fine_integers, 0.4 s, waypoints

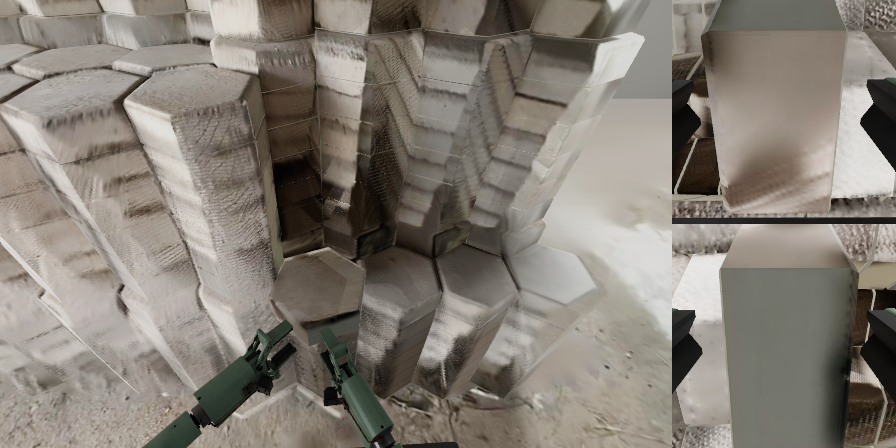R 429 3 546, 89 45 1, -1 0 100, 74. L 445 69 547, 69 -72 -1, 0 1 -100, 74. Base. Head -4 42. Camera 103 -7 1151, 75 -4 -66, -5 -100 0
42924,253,54613,9430,15399,15519,7392,44518,6903,54743,-7146,17804,-17658,7400,0,0,0,-700,7324

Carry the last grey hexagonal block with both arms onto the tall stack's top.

42860,209,54792,9407,15387,15509,7528,44482,6913,54759,-7153,17799,-17670,7534,0,0,0,-681,7312
